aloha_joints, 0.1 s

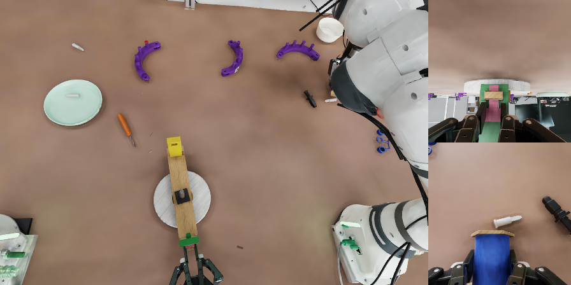R joints 46 69 -68 -96 55 91 148, 536 -586 29, -44 5 -90, 11 99 0, 48. L joints 28 -60 -139 -97 17 103 47, -40 2 59, 91 16 -38, -18 98 0, 23. Camera -3 7 706, 38 -11 -92, -4 -99 10
[0.483, -1.049, -2.421, -1.693, 0.303, 1.794, 0.814, 0.26, 0.805, 1.199, -1.186, -1.673, 0.963, 1.585, 2.590, 0.55]

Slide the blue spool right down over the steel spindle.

[0.483, -1.049, -2.421, -1.693, 0.303, 1.794, 0.814, 0.05, 0.808, 1.193, -1.191, -1.674, 0.958, 1.580, 2.591, 0.09]
